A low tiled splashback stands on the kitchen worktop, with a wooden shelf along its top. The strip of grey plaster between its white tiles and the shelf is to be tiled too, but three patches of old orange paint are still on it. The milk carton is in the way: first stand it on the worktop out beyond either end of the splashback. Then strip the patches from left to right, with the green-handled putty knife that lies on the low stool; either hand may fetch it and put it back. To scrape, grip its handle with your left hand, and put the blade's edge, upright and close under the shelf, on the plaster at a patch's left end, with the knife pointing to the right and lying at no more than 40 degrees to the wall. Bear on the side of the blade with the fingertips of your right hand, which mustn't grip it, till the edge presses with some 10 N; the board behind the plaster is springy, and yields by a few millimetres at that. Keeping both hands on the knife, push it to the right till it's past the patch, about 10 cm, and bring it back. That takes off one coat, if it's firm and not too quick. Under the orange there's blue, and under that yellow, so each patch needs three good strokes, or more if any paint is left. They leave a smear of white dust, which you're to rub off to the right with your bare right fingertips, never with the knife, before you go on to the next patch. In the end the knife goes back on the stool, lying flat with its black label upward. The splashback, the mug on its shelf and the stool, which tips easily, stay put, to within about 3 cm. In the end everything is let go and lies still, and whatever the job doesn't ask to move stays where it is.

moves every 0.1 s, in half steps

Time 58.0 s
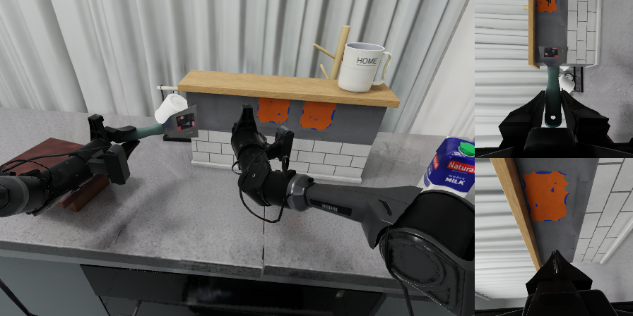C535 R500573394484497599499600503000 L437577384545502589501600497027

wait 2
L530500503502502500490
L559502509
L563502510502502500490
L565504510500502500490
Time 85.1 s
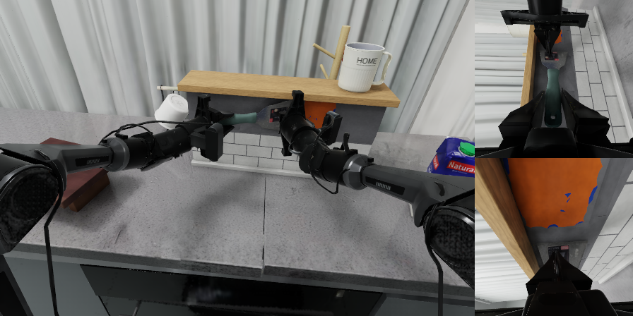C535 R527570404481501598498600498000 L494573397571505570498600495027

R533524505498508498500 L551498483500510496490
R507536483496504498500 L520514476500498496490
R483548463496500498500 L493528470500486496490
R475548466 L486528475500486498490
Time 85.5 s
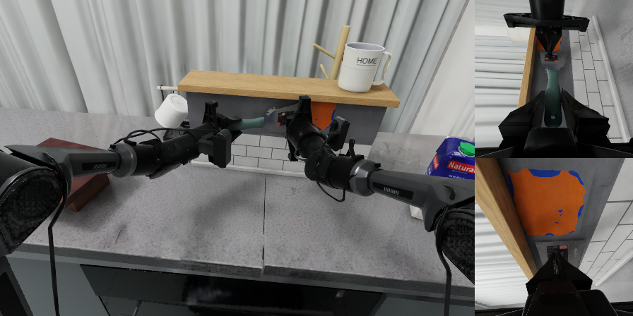C535 R531573401484502599499600498000 L499576393572504569500600495027

R464526461 L453518474500480502490
R458494454 L425508471500474500490
R459478449 L409510468498470502490
R468480461 L418514483496472502490
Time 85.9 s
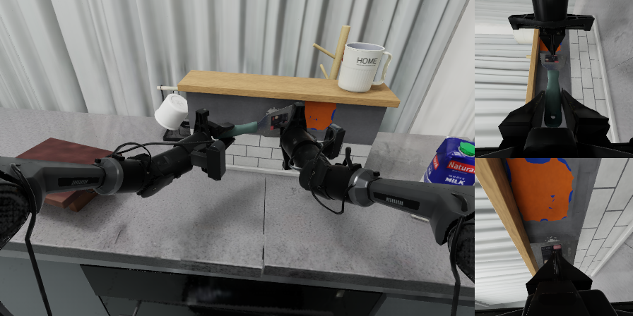C535 R526573395482503598498600497000 L493575385567500574502600498027

R476492476 L421522493494476505490
R485504489 L426526499492478505490
R485510493 L428528500492480505490
R483510493 L432526504492482505490
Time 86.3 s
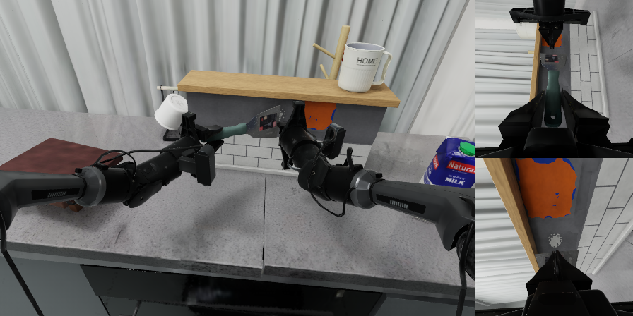C535 R526572393483502599498600497000 L487574381564500577503600498027

R483508493 L438526508493482507490
R483508493 L445528509493484507490
R486506495 L449530509493484507490
R490506499 L449534511491484507490
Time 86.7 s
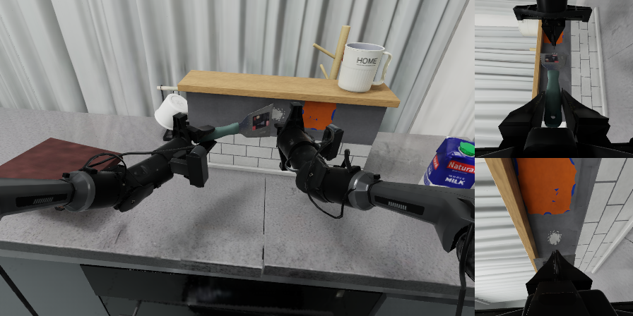C535 R524572392482502598498600498000 L483574379562499579503600499027

R496504500 L451532510491486507490
R500504502 L451532510493486507490
R500504502 L457532512493486507490
R500504502 L463534513491488507490
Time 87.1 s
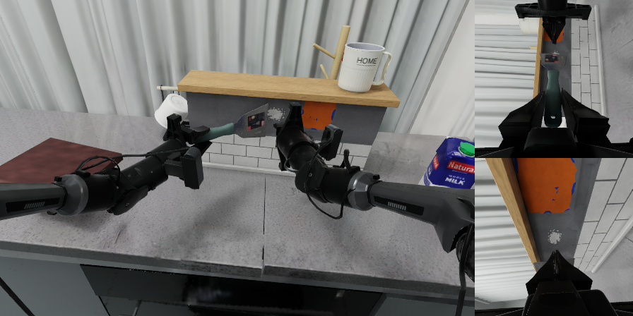C535 R524572392482502598498600498000 L481573378561498580504600499027

R500504502 L467534517491488507490
L468534519491488507490
L468534519491488507490
L468534519491488507490
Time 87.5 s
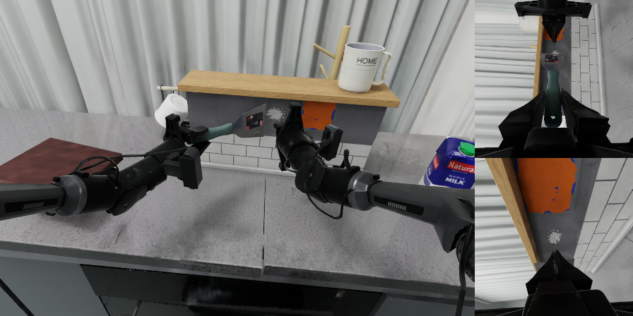C535 R524572392482502598498600498000 L479574379559499580503600499027

L473532516491490507490
L483526512492492505490
L491518507494496503490
L496510504
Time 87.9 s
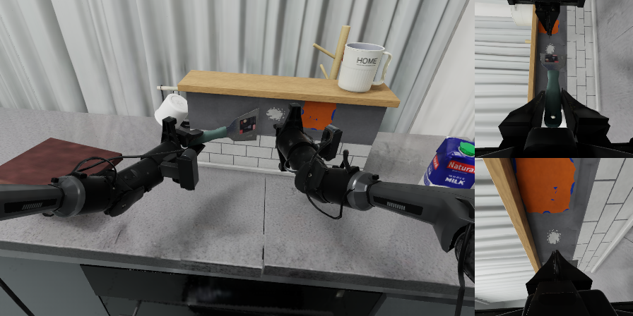C535 R524572392482502598499600497000 L477577380556503583501600496027

L498506502
L500504502
L502504500
hold
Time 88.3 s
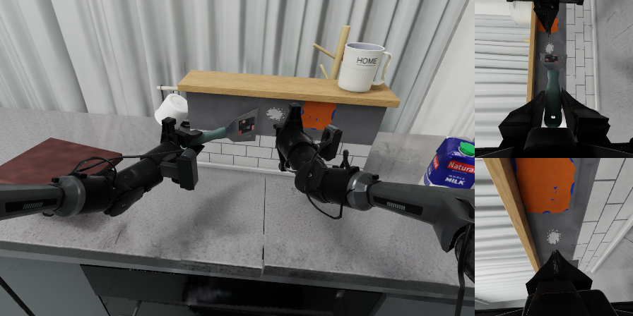C535 R524572392482502598499600497000 L476577380556503583501600495027

hold
hold
hold
L478500500
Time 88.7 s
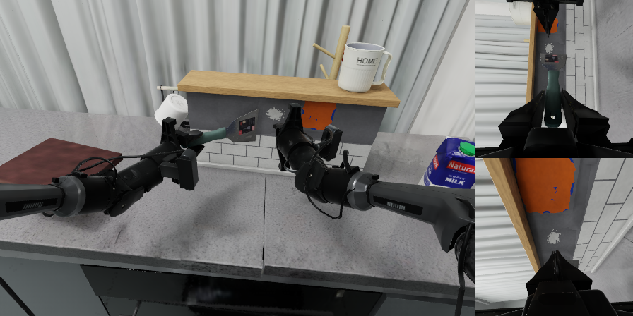C535 R524572392482502598499600497000 L476577380556504583501600495027

L452500500502504498490
R478500520500498500500 L442498499502506496490
R455500540500492500500 L445492495504508496490
R444498547500490500500 L457488492504508496490
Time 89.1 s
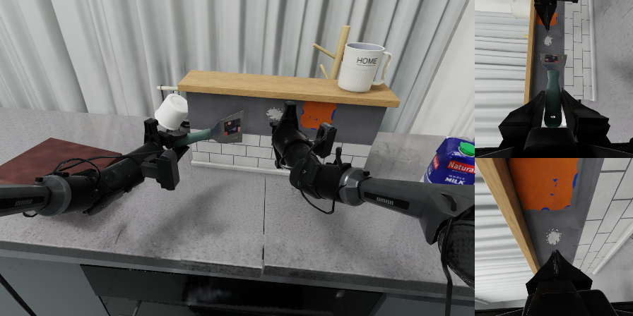C535 R521573397481502598498600498000 L466579381558504582502600494027

R432498548500486498500 L475488492502506496490
R426496549500484498500 L489488493
R428492545500484498500 L496490496
R452490543502488498500 L496488498
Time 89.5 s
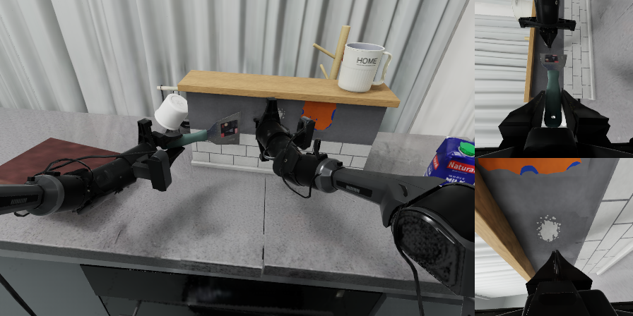C535 R511575406475503597499600496000 L465579381560504580502600494027

R474486543502492498500 L496486498
R493482531 L496486498
R508478519502500500500 L496488498
R531480513 L496492500
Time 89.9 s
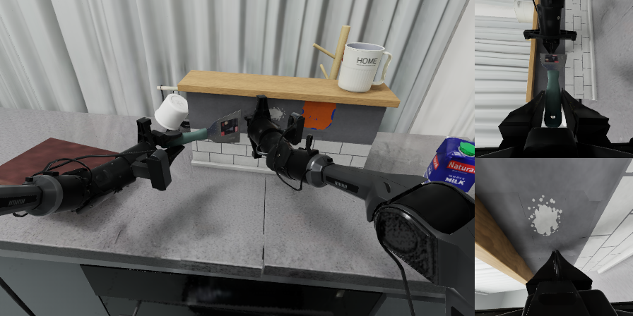C535 R506576409471504595500600495000 L465578380560503580502600495027

R549480512504508500500 L496496502
R563480510504510502500
R573480509502512504500
R585480508502514504500
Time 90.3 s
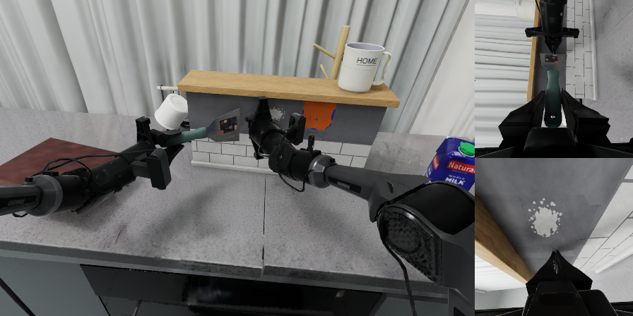C535 R508577408470505595502600495000 L464577380559502580503600495027

R593478510503516506500
R595474510505518506500
R591470506507516507500
R589468506507516507500
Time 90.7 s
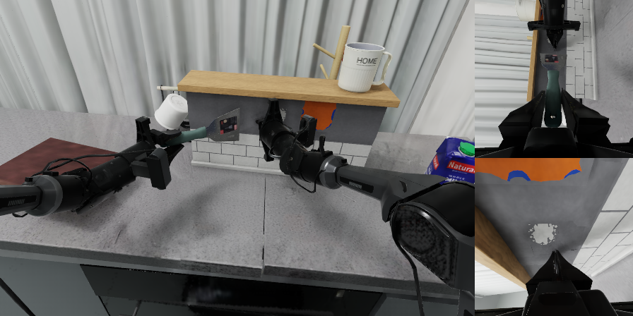C535 R515577408472507596503600494000 L464577380559502580503600495027

R589468506507516507500
R589468506507516507500
R589468506507518507500
R589468506507518507500
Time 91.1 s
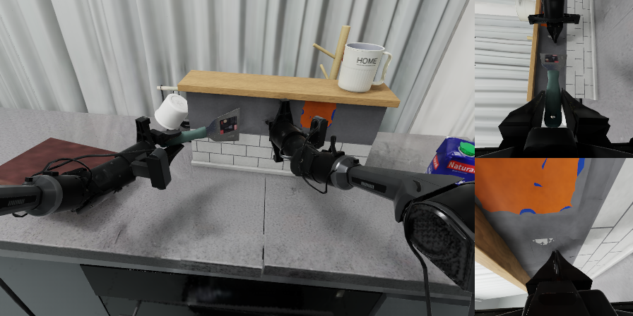C535 R521577407475507597502600493000 L464577380559502580503600495027

R589468506509518507500
R589468504509516507500
R589468504509516507500
R568468478509516505500
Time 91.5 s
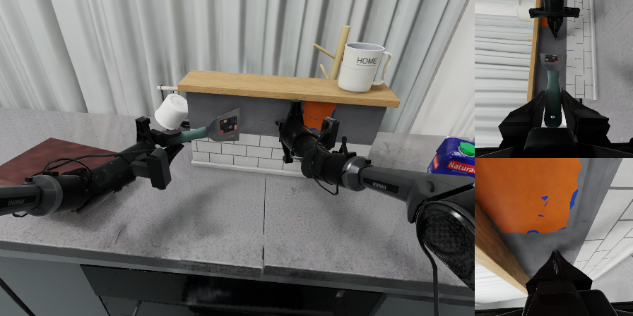C535 R528578406478507597502600493000 L464577380559502580503600495027

R548466454509514507500
R531468441509512505500
R510466451509506505500
R492470457506502503500
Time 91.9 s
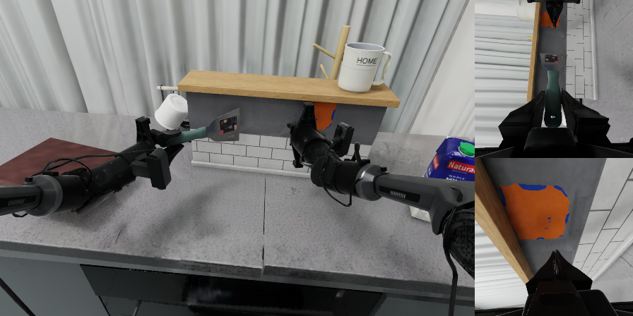C535 R533576400483505598500600495000 L464577380559502580503600495027

R482476461506500503500
R480480462
R483480467
R487480471
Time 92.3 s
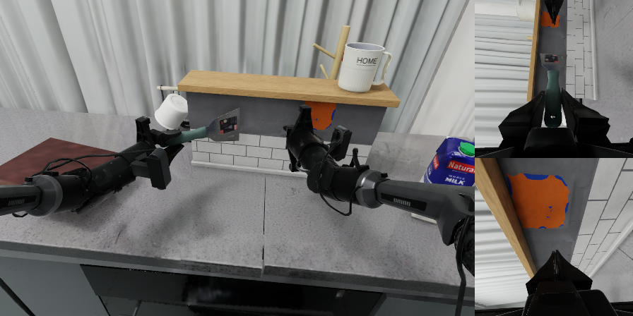C535 R530575395483504598500600496000 L464577380559502580503600495027

R490482475
R490484477
R490484477
R490486477
